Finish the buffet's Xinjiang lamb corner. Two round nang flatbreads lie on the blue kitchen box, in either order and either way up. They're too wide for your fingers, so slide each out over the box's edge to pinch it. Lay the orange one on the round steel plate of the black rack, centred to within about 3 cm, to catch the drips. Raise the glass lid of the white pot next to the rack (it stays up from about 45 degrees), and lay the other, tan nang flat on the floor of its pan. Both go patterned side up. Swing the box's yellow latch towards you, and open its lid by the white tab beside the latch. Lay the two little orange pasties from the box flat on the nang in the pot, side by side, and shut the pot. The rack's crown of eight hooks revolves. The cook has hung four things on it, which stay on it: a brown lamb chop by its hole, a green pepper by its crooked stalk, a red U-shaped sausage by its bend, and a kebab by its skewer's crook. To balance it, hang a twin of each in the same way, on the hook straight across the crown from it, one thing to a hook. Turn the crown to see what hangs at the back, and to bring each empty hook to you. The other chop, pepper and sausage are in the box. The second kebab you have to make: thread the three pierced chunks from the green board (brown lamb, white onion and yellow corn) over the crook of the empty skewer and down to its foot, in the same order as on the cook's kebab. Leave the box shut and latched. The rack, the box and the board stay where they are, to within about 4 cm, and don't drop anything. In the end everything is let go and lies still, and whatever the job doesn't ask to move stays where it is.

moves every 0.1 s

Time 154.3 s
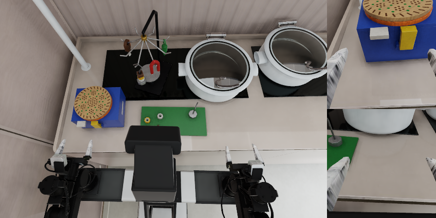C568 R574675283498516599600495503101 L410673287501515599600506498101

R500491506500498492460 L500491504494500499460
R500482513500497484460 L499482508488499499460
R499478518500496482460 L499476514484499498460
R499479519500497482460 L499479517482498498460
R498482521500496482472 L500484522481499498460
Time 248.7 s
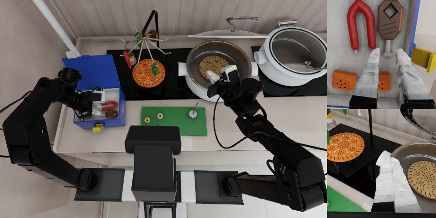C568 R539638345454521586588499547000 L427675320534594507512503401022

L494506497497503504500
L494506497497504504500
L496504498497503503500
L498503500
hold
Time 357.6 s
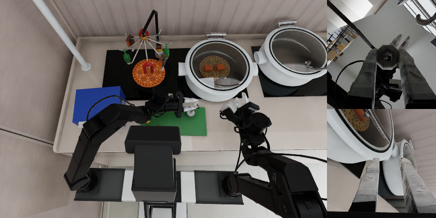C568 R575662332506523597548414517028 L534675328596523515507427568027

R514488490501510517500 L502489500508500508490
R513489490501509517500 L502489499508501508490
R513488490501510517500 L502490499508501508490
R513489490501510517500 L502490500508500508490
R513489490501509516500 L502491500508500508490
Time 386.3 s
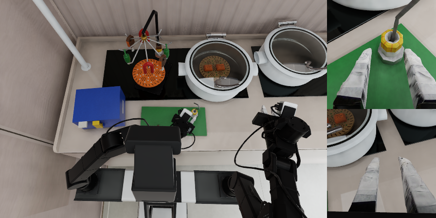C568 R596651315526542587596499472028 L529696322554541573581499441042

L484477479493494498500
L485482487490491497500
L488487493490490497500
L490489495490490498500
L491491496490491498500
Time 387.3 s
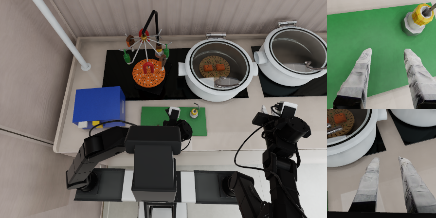C568 R596651315526542587596499472028 L516695315531568567595481476042

L490494497489489498500
L490495498489489498500
L489496499488489499500
L487497499487488499500
L487497499487487498500
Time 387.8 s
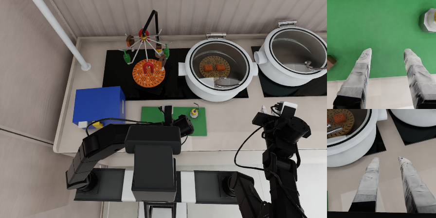C568 R596651315526542587596499472028 L509694313519581555597476502042

L486499499487488499500
L486500498486488499500
L486500499486487499500
L486500499487487499500
L486501499486487499500
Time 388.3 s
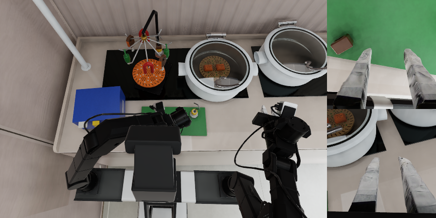C568 R596651315526542587596499472028 L502695311511593536593478529042

L485501498486487500500
L485501499486486500500
L485501499486487499500
L485501500487487499500
L490500501492492500500
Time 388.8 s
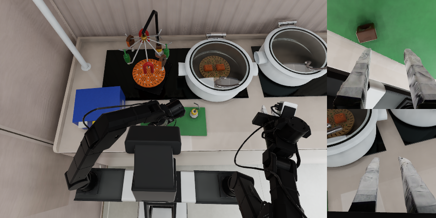C568 R596651315526542587596499472028 L495696309506599514584488553042

L492500501493493500500
L492501499492492499500
L491501500492492499500
L494500501495495500500
L494499501496495500500
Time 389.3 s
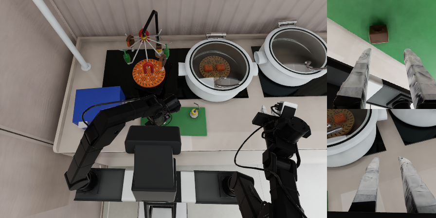C568 R596651315526542587596499472028 L492696308505600503577494563042

L494500499494494499500
L492500499493493500500
L491500500493493500500
L496500501496496500500
L498499502
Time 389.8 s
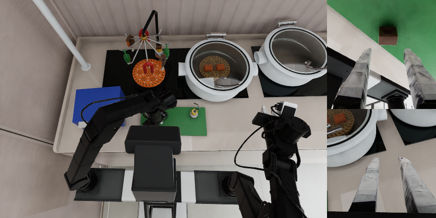C568 R596651315526542587596499472028 L489697308506600494571500570042

hold
hold
hold
L501507500500501499500
L500514500
L498516499500502501500
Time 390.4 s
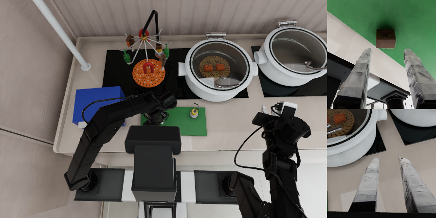C568 R596651315526542587596499472028 L490699308507600494571499570042

L498514499
L500509499
L500508499
L500508500
L499509499
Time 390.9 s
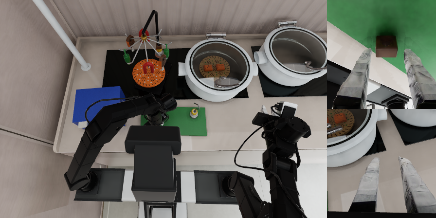C568 R596651315526542587596499472028 L490703308507600494572500569042

L499509499
L498509499
L499506500
L499504500
hold
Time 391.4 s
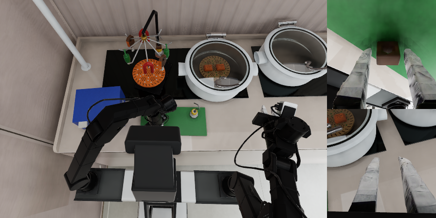C568 R596651315526542587596499472028 L490706308506600493572500569042

hold
hold
hold
L499500500500501500473
L499500500500501500473
L500500500500500500483
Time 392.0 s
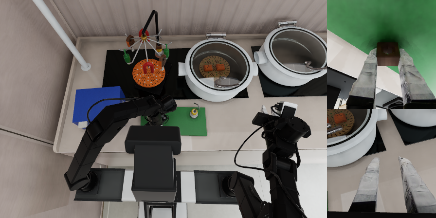C568 R596651315526542587596499472028 L490706308506600493573500568025

L500499500500500500490
L500500500500500500490
L500500500500500500490
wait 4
L500486500
L500473500500500499490
L507470506504498493490
L513471510507496487490
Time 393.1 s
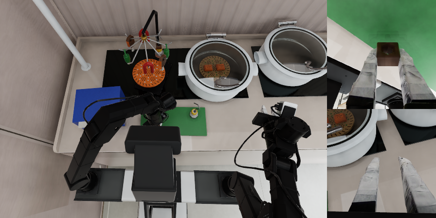C568 R596651315526542587596499472028 L490700309510599495572497570026

L514478511508494485490
L512484511508494485490
L510488511508494485490
L510490510508495486490
L509490509508495486490
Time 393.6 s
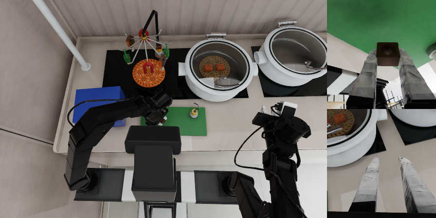C568 R596651315526542587596499472028 L497695314533594509561471574026

L510490509507495486490
L509490509507495487490
L509490510507495487490
L509491509507495487490
L509492509506495487490
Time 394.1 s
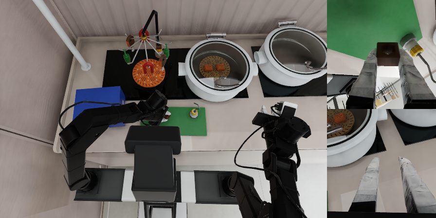C568 R596651315526542587596499472028 L503692319552583523546451574026

L509493508506495487490
L509493508506495488490
L508494507506496488490
L509494508506496488490
L508495508506496489490
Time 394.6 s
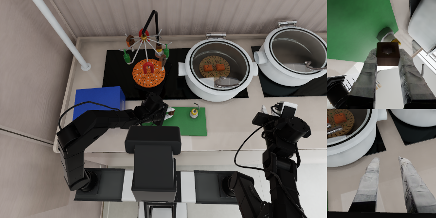C568 R596651315526542587596499472028 L508689324566567535528436571026

L509495508506496489490
L509497507506495489490
L509499507505495489490
L509501506505496490490
L510501506505497490490
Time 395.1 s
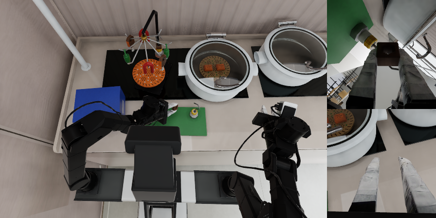C568 R596651315526542587596499472028 L512685329574548547507425565026

L511502505505496490490
L511502505505496490490
L511503504505497490490
L511504506505496489490
L512504507505496489490
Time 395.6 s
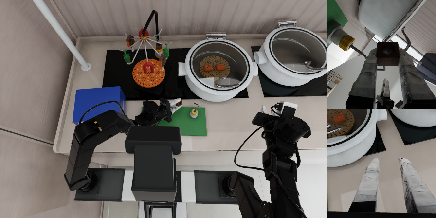C568 R596651315526542587596499472028 L516682333578526557485419557026

L513506506505496489490
L515505505505496489490
L517506504504497490490
L516507502503498493490
L515506500502499496490
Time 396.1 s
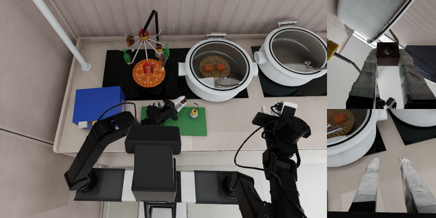C568 R596651315526542587596499472028 L522682336577509564469419549026

L513505498
L512503496
L511501497
L511500497
L511500497
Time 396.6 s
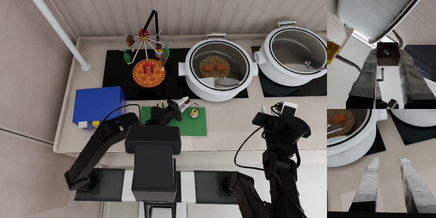C568 R596651315526542587596499472028 L526683336577508564468419548026

L509500497
L506500497
L503500498
L502499498
L502499499
L502499499
hold
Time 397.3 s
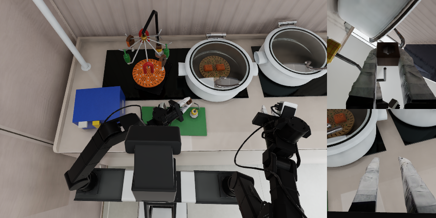C568 R596651315526542587596499472028 L528683335577507563468419549026

hold
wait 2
L505498496
L509495492500499500490
L511492489
L510490489
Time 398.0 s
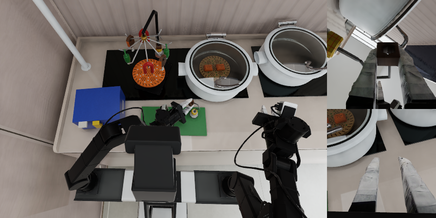C568 R596651315526542587596499472028 L530682333576509564468419549026

L508489491
L508486493
L508484492
L508484492
L506488494
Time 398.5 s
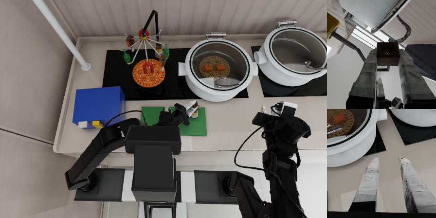C568 R596651315526542587596499472028 L534679329576509564468419549026

L503491497
L500495499
L499497500
L500497500
L500497500
L500497500
L500498500
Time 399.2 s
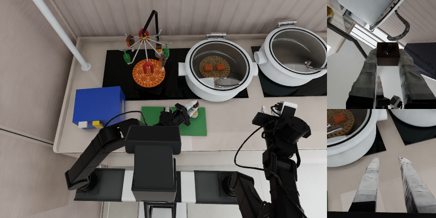C568 R596651315526542587596499472028 L534677329576508564467419549026

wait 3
L501495499500500499490
L502491498499500498490
L502488498500500499490
L501487499
L500487500503500502490
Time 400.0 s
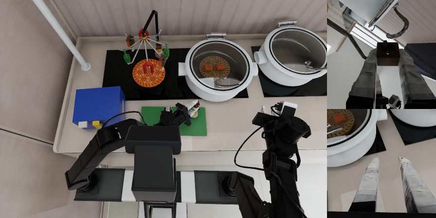C568 R596651315526542587596499472028 L535675328576509564469419549026

L500485500506500503490
L500486500508500504490
L501490500509501505490
L501494500509501506490
L501495500509501507490
